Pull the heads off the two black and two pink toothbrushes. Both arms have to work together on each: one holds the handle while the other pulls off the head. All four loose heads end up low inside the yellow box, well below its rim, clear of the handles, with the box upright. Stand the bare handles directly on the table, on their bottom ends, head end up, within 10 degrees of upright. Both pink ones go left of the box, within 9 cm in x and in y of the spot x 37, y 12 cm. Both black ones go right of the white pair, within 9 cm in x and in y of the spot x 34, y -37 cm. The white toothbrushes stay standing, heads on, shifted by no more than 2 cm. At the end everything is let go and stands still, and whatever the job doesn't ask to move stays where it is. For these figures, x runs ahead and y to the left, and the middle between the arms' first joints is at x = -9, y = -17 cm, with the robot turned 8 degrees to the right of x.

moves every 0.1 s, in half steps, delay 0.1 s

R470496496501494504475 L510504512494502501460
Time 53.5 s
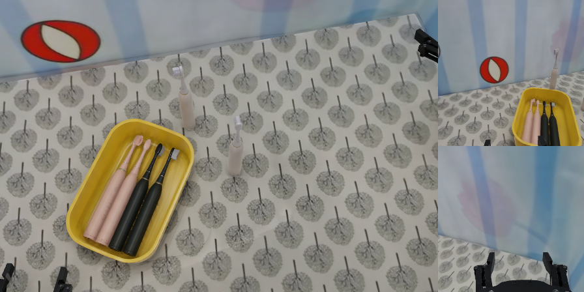C569 R576644353453527584588502548066e591670232 L432675271508529595600501491065e449616143

R441494490502490509476 L522510525487504502460
R425490487504488513485 L528506534487506502460e492524511
R449492492502492509500 L520502524492504500475e505526505
R451494490500492508500 L518500524494504499487
R438490486502490511500e494500491 L523508527490504500500
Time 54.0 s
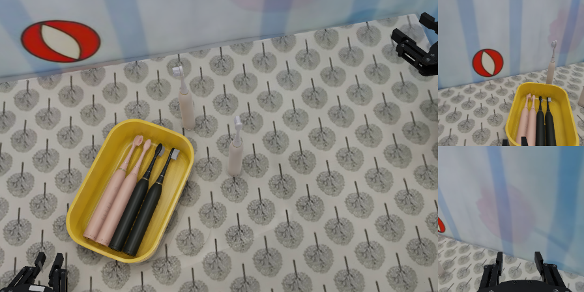C569 R561642351444521580583508555047e586670231 L437678277511539591599500488016e446619145

R426490483502486513500e494500489 L528508534487506502500
R452500486499490506500 L522502525492506500500
R454498485498492508500 L520500524492504500500e485522515
R440496476496490511500 L521508527487504502500e477526522
R428494472495486513500e496500487 L528504534489506502500
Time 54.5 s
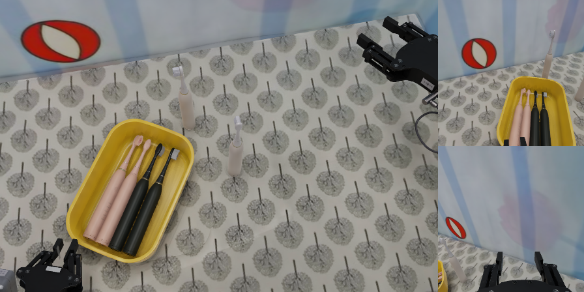C569 R546640346435517574576517563047e584671229 L442680284514549586599499485015e441624150

R453496481496492507500e512498490 L520502524494504501500
R457502479493492505500 L520502524492504500500
R443500470490488510500 L523508527488506500500
R431496466491486513500 L528504534487508502500
R455496479495492507500e509498496 L518502524494504501500
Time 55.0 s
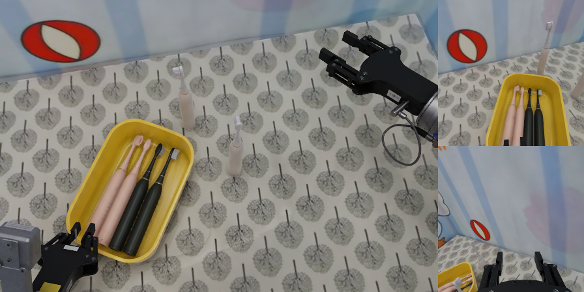C569 R532640340427515567568527568047e582671227 L447682290516558580598498481015e433630157

R456498477491492506500e516498499 L518498524494504501500
R445504467485488505500 L522508525487504502500
R434500461484486509500 L524504531487506502500
R456494477491492506500 L518500524494506501500
R456496475489492504500e504500509 L514502523494506501500
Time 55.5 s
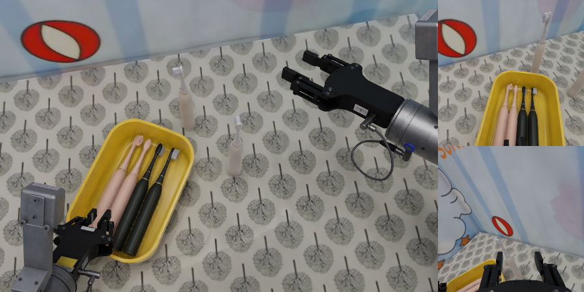C569 R520641333421519558560539569047e580671227 L452684295519565574597496478015e427637167

R443500468483490503500e501500515 L518510524487504502500
R434502461479486502500 L521508531487504502500
R458494475489490504500 L514500521494504501500
R460494476487492502500 L512502523491504502500e478514549
R447504467478492498500e538498536 L518510524485506501500e475520566
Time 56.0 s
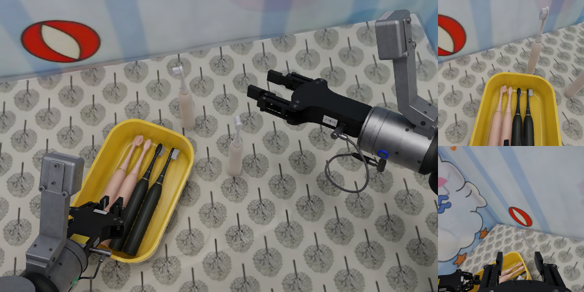C569 R508642326416525549554551567047e579671231 L455686300521572566597495476015e424643178

R446504465480490496500 L519506530487506502500
R447512459477488491500 L518506532485506503500
R445516457473488491500 L524508533484506501500e488522583
R458510467481492492500 L519502530490504500500e483506566
R460508466480492488500e491494545 L515506529487506504500
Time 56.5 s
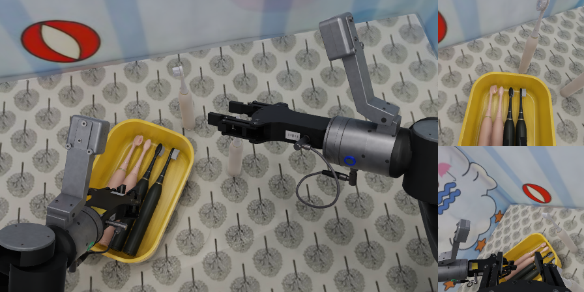C569 R495644316414538535552562559047e585670242 L461689306523580555596492472015e420647195

R458512455472490486500e496488560 L519510530481508502500
R469508470482492488500 L515502527489504502500e467476567
R479508473486494487500 L503504525491504506500
R482510468482496486500e538474567 L512508521487506502500
R483508470484496489500e545468570 L511506525487504502500
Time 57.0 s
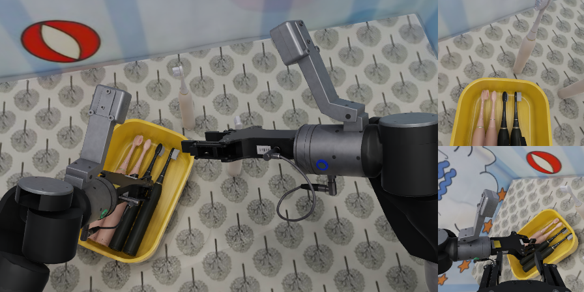C569 R487646305417552520554569548047e586667253 L466691311525587542594488468015e415644211

R494508487494498491500 L503504517493502503500e479470543
R494506489494496491500 L501502515495504503500e485476534
R493506484489496492500e526472546 L502504511493504503500
R494504489493498493500e534468547 L504504511493502503500
R500508492496498491500 L508504510494502501500e494482529
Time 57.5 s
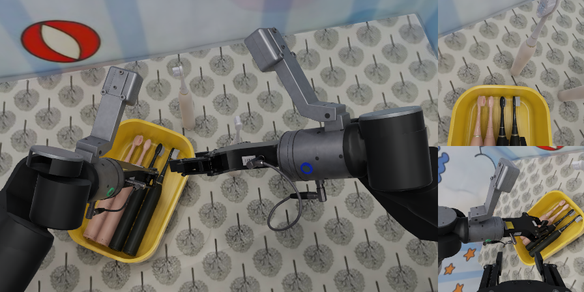C569 R486648301420559513558569544047e592661265 L467693314525590535594487467015e413640221

R498506491495498495500 L504502509e490478529
R496504491495500495500e524472533 L498502510496500501500
R496504489495500495500e531464541 L500504508494500501500
R501504496497498493500 L504504509496502501500e495480526
L505502505e490478518
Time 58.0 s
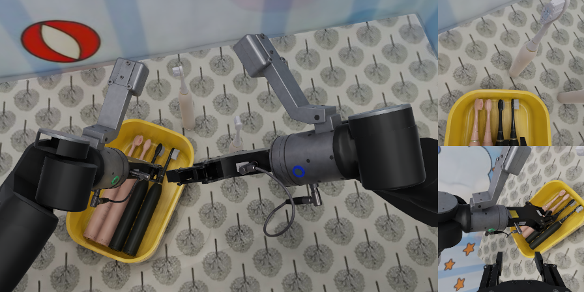C569 R485649297423563508561568541047e597656272 L469693316526592531593485466015e412638226

Re506490511 L495500503
Re507492507
hold
hold
hold
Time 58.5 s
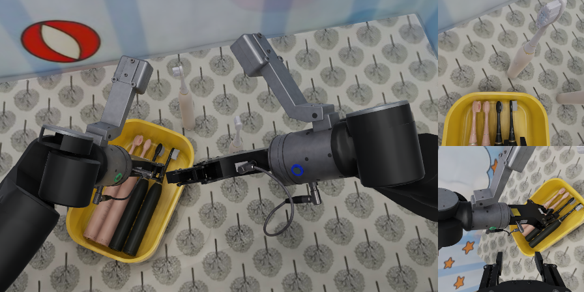C569 R485649298423564508561568541047e598654274 L468694317524592532593487466015e411636228

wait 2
L507524507506500503500
L511546514511500506500
L521552506507502504500
L518542503506502501500e496492507
L513532505e493484513
L503526507
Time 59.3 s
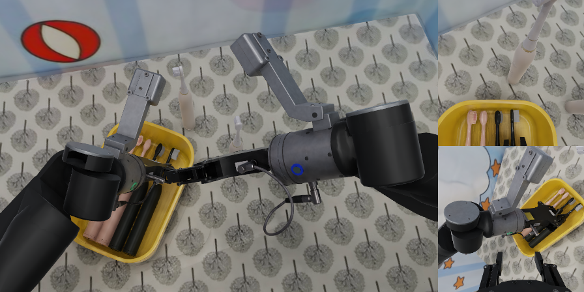C569 R485649298423564508561568541047e598654274 L471704320522590538593492465015e412637229

L504520509
L507516505
L507512504
L507512505502500500500e498490512
L507512505e497488514
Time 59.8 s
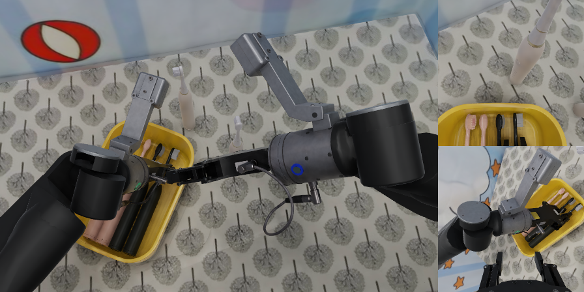C569 R485649298423564508561568541047e598654274 L473708321522590539594492465015e413637231

L501512504
L501508504
L504504501
L504500501
hold
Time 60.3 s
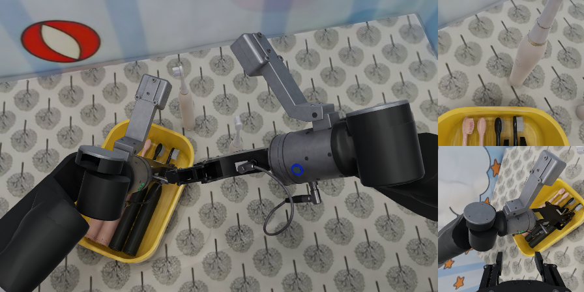C569 R485649298423564508561568541047e598654274 L473709322521590539594493465015e413636232

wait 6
L502500500500500500484
L500500500500500500484
L500500500500500500492
L500500500500500500492
L498500500500500500492
L498470500
L498440500502498498492
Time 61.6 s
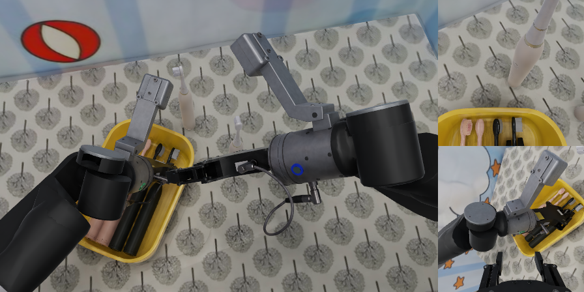C569 R485649298423564508561568541047e599653275 L473706321522590538594492466008e412635232

Re525474519 L499430506507498497492
Re531464527 L497432506505498495492
R504502503 L495428503506496491492
L491430504507496493492e478466488
Re517478516 L487432502513494488492e471460470
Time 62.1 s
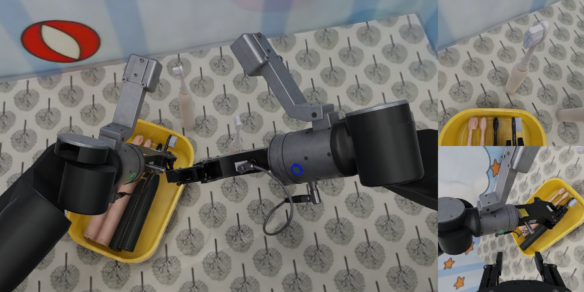C569 R484650298423564508561568540047e602648278 L473689322527586544594487468008e408629228

Re523472519 L483428503516490479492
R504500503 L482448498511490484492
L480458498513490484492
L482452497517488475492
Re512482511 L473448495518486473492
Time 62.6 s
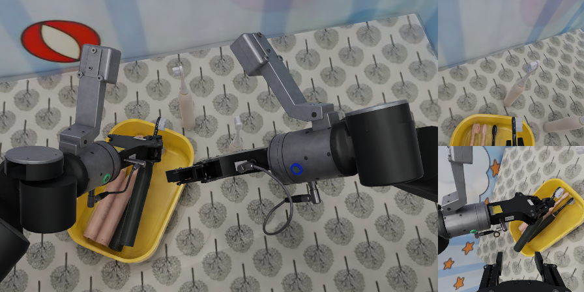C569 R485650298424564509561568541047e604646280 L470675323537573557593474473008e403621218

Re514478511 L473452493518486473492
R481520504 L477460493515486476492
R456538506 L479468492512488482492
R447548502 L485470495511492484492
R445548499 L483468495512492482492
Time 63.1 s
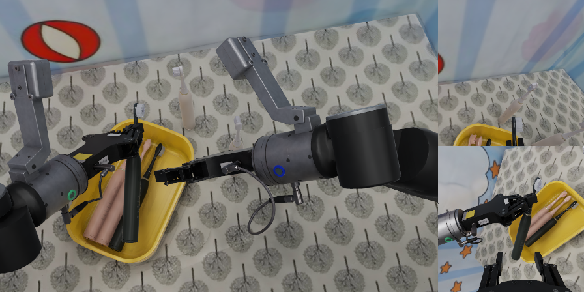C569 R477656300423564509561568541047e600646281 L465663322545554571587456478008e399611205

R447548500 L482468497512490482492
R453544501 L485474495509492485492
R467530500 L493484495506494491492
R474524499 L494494497
R476522499
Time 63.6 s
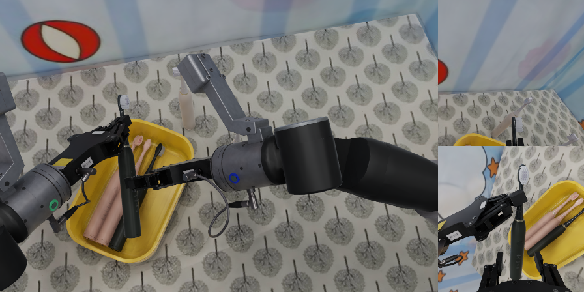C569 R467664301423564509561568541047e592649281 L463658322546545577584450480008e399606201

R478522500
R482518498
R486514499
R488512500
R488512500
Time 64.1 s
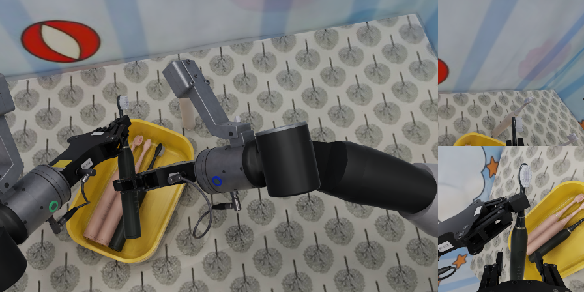C569 R463668301423564509561568541047e589650281 L462659322545545577584450480008e399606201

R488510500
R488510498
R490510498
R494506499
hold
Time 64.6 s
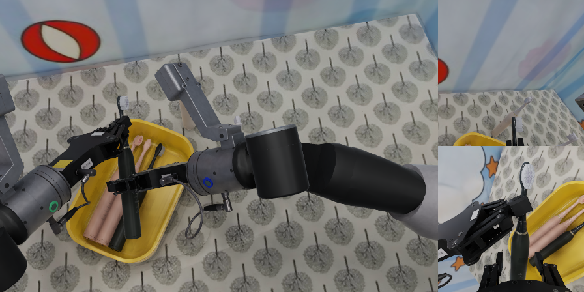C569 R461670301423564509561568541047e587651281 L462659322545545577584450480008e399606201

hold
hold
R500502498500500500460
R500502498500500500460
R500500498500500500467
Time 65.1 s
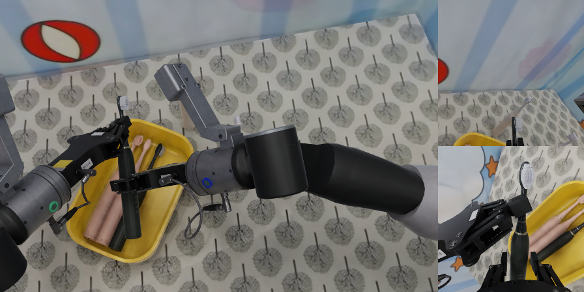C569 R461670301423564509561568541024e587651281 L462659322545545577584450480008e399606201

R500500500500500500477
R500500500500500500477
R500500498500500500477
R501502496 L499498504
R502504492 L500496508
R500506488 L500494512
R501506484 L497490516
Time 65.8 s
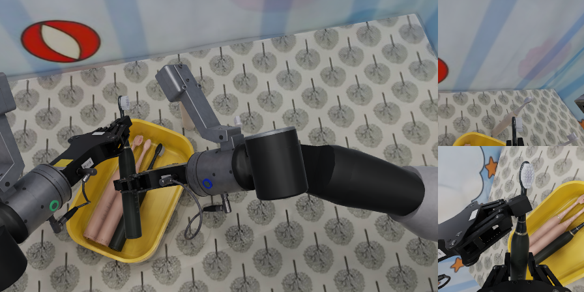C569 R461670301424564510562568540024e588651280 L463659322546546576584449480008e399607202

R500506482 L495488515
R498506477 L494486519
R499508473 L492484521
R498508469 L491482523
R499506475 L491484517
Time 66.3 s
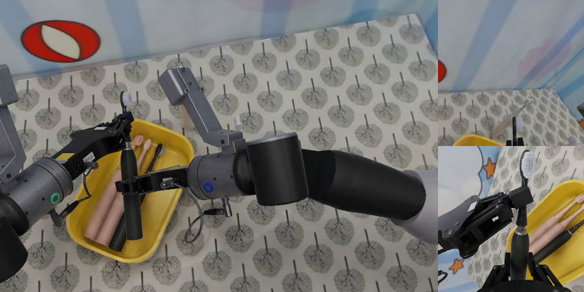C569 R461672298424564509561568541024e588652279 L462657325546545577584450480008e399608203

R499500496 L499496504
hold
hold
R529504496513504498490 L505514497495504503492
R559510491523508496490 L512526492492508509492
R564514484521506496490 L512526492492508511492
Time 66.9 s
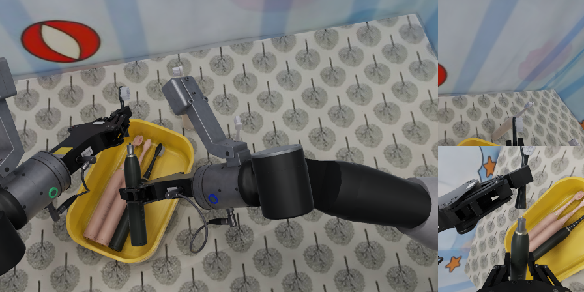C569 R467672298425563517563563545024e593652277 L463659325546549574585451479008e399609204

R564514484521506496490 L514528492490508508492
R570514487525508497490 L514530492490508510492
R564516484523506498490 L512526492490508508492
R565518488521506496490e564498455 L514526492490508508492
R571518493524508494490e565492452 L514530492490508510492
